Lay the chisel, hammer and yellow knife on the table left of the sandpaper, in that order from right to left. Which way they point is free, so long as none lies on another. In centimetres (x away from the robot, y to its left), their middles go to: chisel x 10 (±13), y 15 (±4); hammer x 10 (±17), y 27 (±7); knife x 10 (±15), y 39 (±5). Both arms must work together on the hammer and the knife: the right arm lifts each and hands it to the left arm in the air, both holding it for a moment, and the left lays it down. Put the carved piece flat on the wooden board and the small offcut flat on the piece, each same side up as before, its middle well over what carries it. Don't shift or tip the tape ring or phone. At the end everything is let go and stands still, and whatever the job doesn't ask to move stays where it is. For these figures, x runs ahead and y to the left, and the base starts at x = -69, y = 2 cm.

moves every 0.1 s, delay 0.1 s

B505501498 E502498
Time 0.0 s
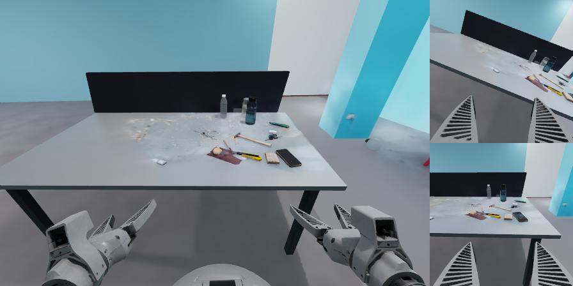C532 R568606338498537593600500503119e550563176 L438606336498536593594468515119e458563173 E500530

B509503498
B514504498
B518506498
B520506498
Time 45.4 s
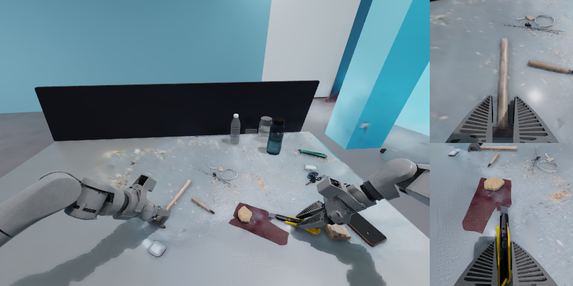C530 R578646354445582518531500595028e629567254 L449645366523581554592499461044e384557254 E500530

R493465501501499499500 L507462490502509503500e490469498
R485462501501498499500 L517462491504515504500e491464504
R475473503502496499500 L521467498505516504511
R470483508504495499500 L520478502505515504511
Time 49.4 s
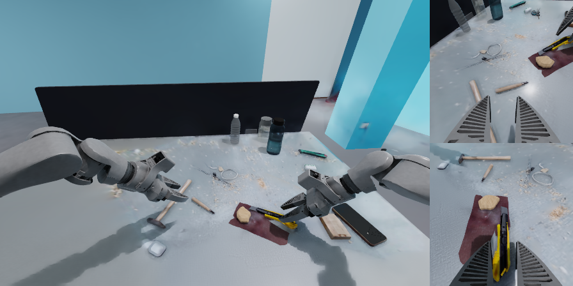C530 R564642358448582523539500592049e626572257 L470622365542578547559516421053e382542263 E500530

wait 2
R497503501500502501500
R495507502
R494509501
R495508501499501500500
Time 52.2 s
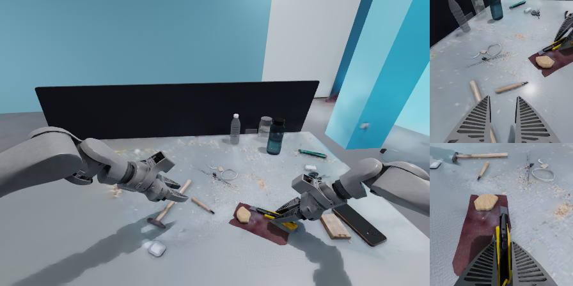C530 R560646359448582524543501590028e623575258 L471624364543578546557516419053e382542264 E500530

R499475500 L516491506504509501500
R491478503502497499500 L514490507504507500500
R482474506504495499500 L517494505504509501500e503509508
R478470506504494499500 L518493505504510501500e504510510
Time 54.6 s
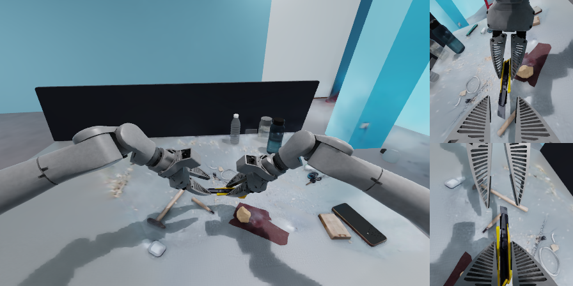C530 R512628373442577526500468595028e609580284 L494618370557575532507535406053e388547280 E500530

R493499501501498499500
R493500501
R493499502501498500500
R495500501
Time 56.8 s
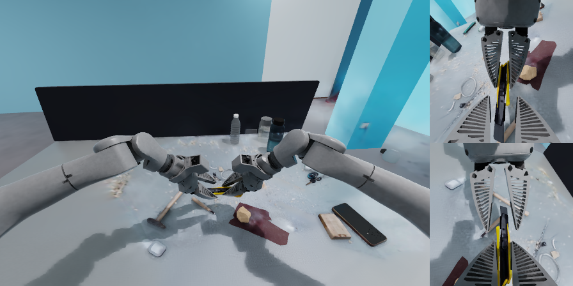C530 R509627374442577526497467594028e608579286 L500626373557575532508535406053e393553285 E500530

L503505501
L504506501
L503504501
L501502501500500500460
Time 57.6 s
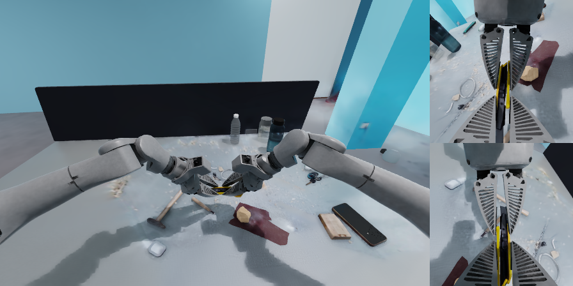C530 R509627374442577526497466594028e608579286 L502628373558575532508534406027e394554286 E500530

L500500500500500500475
L500500500
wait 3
R500500499500500500524
R500500499500500500524
R501500500500500500515
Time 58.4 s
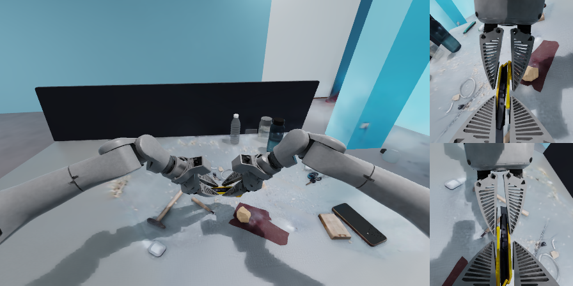C530 R509627374442577526497466594048e608579286 L502628374558575532508534406027e394554286 E500530

hold
hold
hold
hold
R509491496500501500538
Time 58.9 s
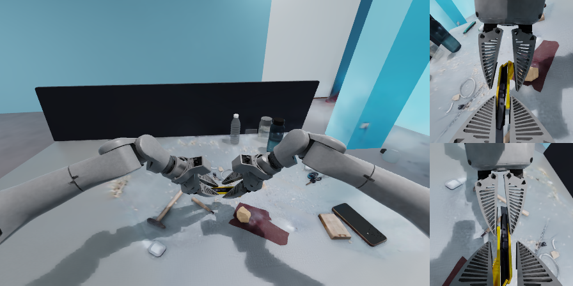C530 R509627374442577526497466594050e609578285 L502628374558575532508534406027e394554286 E500530

R518482491499501500538
R526496487494503501521 L486501500499494499490
R529513485489504502500 L473503499497487498490
R524517488491503501500 L473508495496488499490
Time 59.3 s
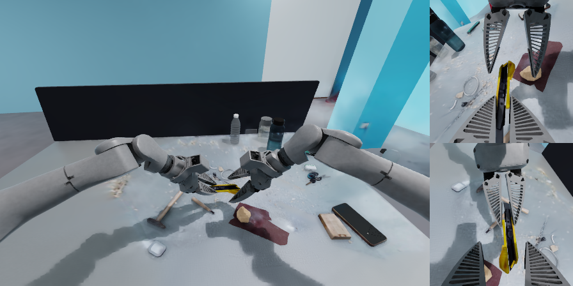C530 R517626369441578521501475597087e613577283 L497627375556574537517533407027e392553283 E500530

R521519491491504501500 L473510493495489499490
R520524489489504502500 L469508494495487498490
R517522492491504502500 L472509494496488499490
R517522492491504502500e506496496 L472511492495488499490
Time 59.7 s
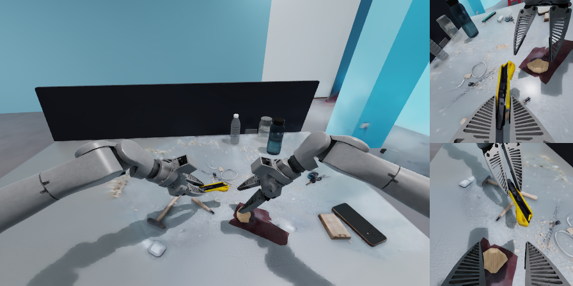C530 R525634365440579513506488599087e615576280 L486628374551574543533529410027e388553275 E500530

R519525489489504503500e506495497 L469509493495486497490
R520522494491504501500 L472510493495488498490
R510510498496502500500 L471513490495488499490e496507480
R502502500 L467510493495485498490e496509477
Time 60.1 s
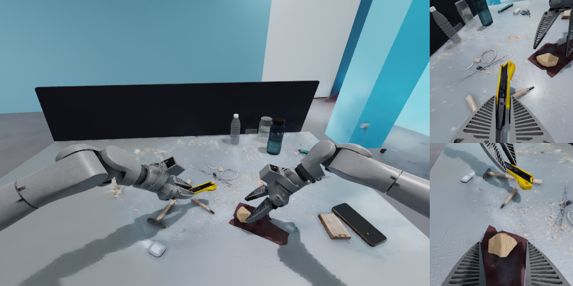C530 R531642362439579507511500599087e616576279 L472629374544574550553523418027e385553266 E500530

L477514489494489498490
L476513490494489498490
Re504493503 L469508494495485497490
Re505492503 L475511492496489498490
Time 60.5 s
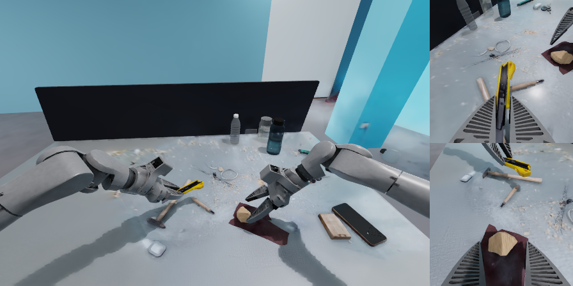C530 R530643360439579505510501599087e617575279 L461630373538575554567518428027e385556260 E500530

R502497505 L477513490495489498490
L470509493495485497490
L477509493495489497490
L477511492495489497490e499502490
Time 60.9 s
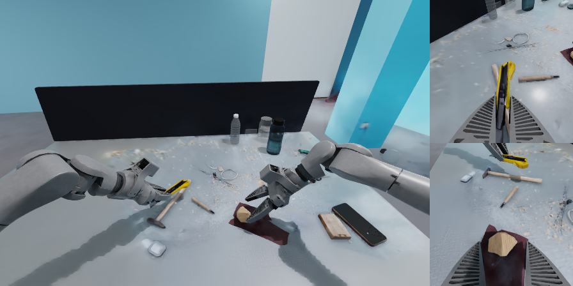C530 R531642362439579507510500599087e617574279 L451633371531577556578512439027e385560254 E500530

L468507495495485497490e499503488
L473508495496489499490
Re504493502 L476509494496489498490
Re504493502 L469508494495485497490
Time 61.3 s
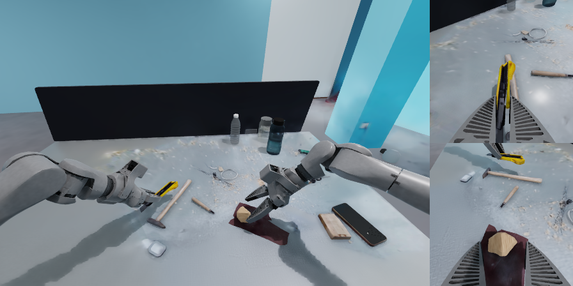C530 R530643361439579506510501599087e618573279 L439634371524578558588508454027e385562250 E500530

R502497503 L477508494495488497490e500502494
L482512495496490497490e497495494
L473514498497489499490
L477515497497490498490
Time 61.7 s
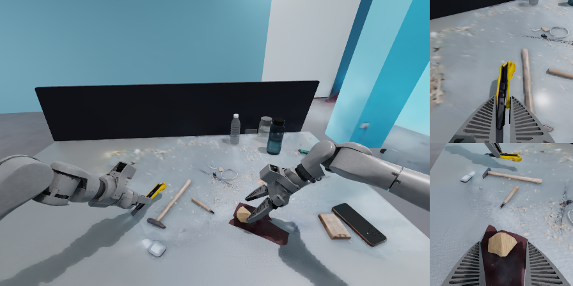C530 R531642362439579507510500599087e618572280 L428637370516580558595503470026e386564248 E500530

L487512496498494498490
L494513496498497498490e494488497
L497514497e492481499
L494513498499498501490
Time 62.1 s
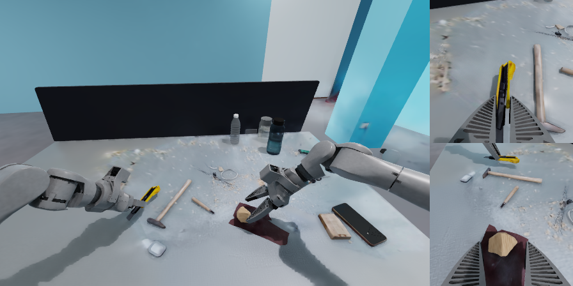C530 R531642362439579507510500599087e619572280 L425642369514581557597500475026e386564246 E500530

L497511498
L501508498e495486501
Re503495502 L500505499e493481502
Re503495502 L497505499
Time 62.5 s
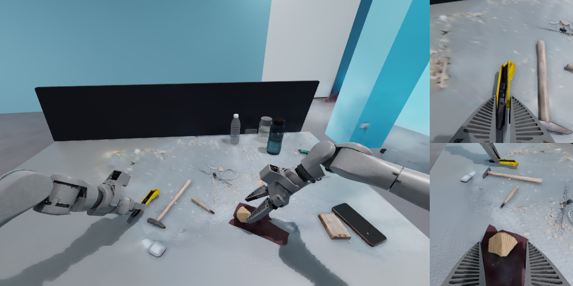C530 R530642361439579506510501599087e619572280 L424645369513581557597500477026e385560247 E500530

R502498503 L499506499
L500507499
L500507499e498493501
L501505498e497491501
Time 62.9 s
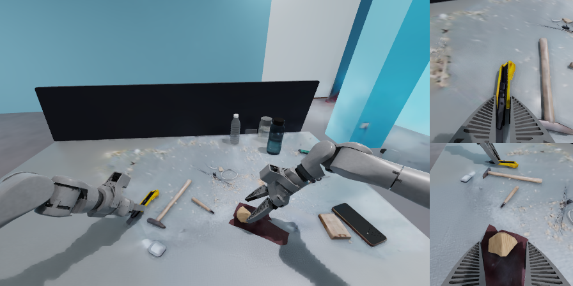C530 R531642362439579507510500599087e619571280 L424648369513581557597501477026e384558247 E500530

L500502498
hold
L501501498
L501501499
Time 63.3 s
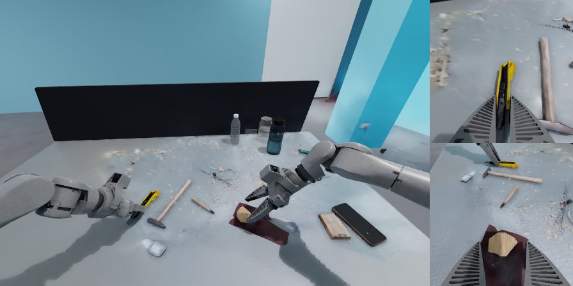C530 R531642362439579507510500599087e619571280 L424648369513581557597501477026e383556247 E500530

hold
hold
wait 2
R497504501
R494508501
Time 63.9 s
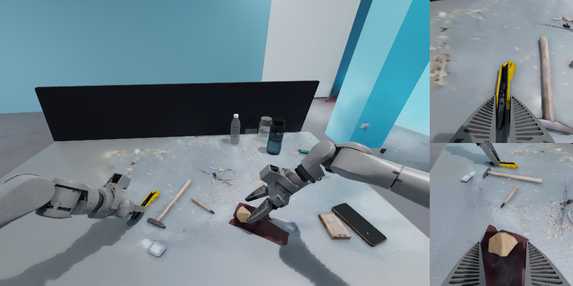C530 R531642362439579506510500599087e619571280 L424648369513581556597501477026e383556247 E500530

R493508502
R495506501500499500500
R496505501
R497503501
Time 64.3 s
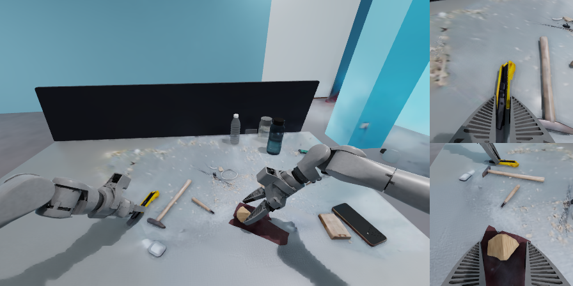C530 R528645362439579506510500600087e618573281 L424648369513581556597501477026e383556248 E500530

R497503501
R497504501
R497505501
R497505501
